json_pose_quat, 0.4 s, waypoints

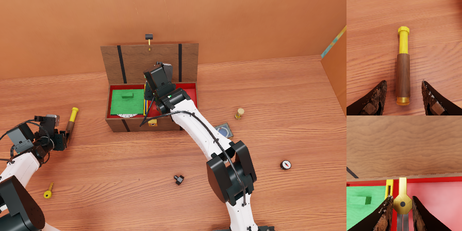R 533 -6 178, 69 18 -70, -4 -96 -28, 22. L 432 382 66, 69 -13 -71, -18 -98 0, 49. Camera 62 -36 909, 43 -3 -90, -9 -100 -1
{"right": {"position": [0.533, -0.006, 0.178], "rotation": [0.126, -0.920, 0.070, -0.363], "gripper": 0.022}, "left": {"position": [0.432, 0.382, 0.066], "rotation": [0.036, 0.922, -0.081, 0.376], "gripper": 0.049}}

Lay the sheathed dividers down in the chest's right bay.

{"right": {"position": [0.533, -0.007, 0.158], "rotation": [0.125, -0.921, 0.072, -0.363], "gripper": 0.000}, "left": {"position": [0.433, 0.382, 0.065], "gripper": 0.050}}
